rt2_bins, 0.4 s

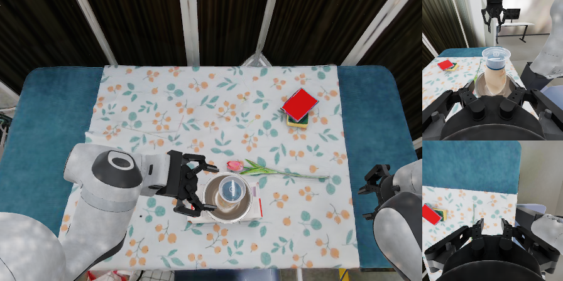R 341 -356 236, 0 0 -100, -100 -8 0, 44. L 361 -7 183, 0 -86 -51, -100 0 -1, 85. Camera 224 -1 843, 37 2 -93, 7 -100 1

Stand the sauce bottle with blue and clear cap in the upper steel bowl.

0 128 128 128 128 128 128 123 128 177 157 128 128 128 0
